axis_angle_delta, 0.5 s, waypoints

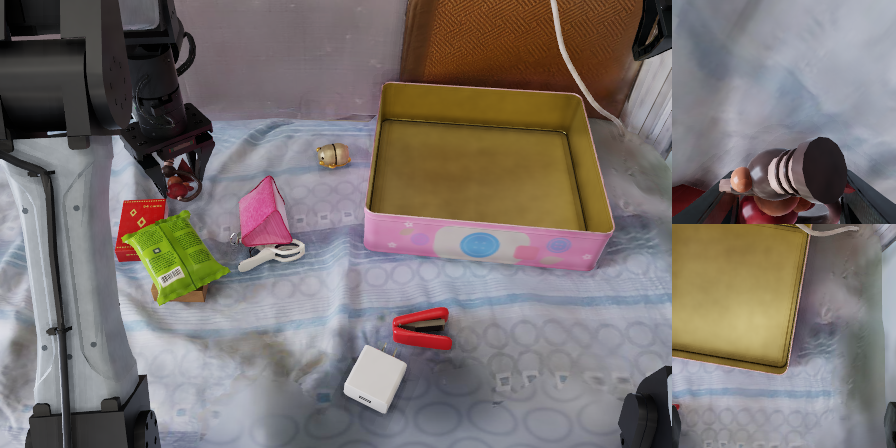R 273 -270 300, 44 0 -90, 2 -100 1, 98. L 410 251 23, -7 -1 -100, 59 -81 -4, 49. Camera -156 51 548, 67 -2 -74, -2 -100 0

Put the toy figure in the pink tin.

right position: 0.0 0.0 0.0
left position: 0.5 -3.5 9.9; rotation: 0.31 -0.48 -0.82 8.2; gripper: 4.5
